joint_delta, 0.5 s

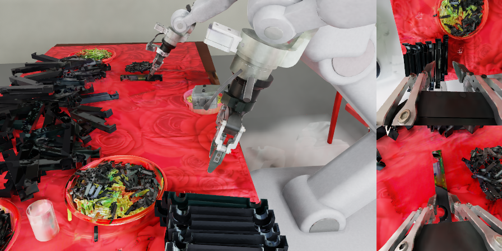R joints -53 32 6 56 55 -27 -15, 486 -614 19, 53 -2 -85, -3 -100 0, 28. L joints 5 -2 57 -132 -107 35 -41, 312 304 197, 31 -6 -95, -18 -98 0, 45. Camera 385 783 551, -5 -87 -50, -100 6 0

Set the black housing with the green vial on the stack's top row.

R451470532583544474548472 L500500500500500500500501
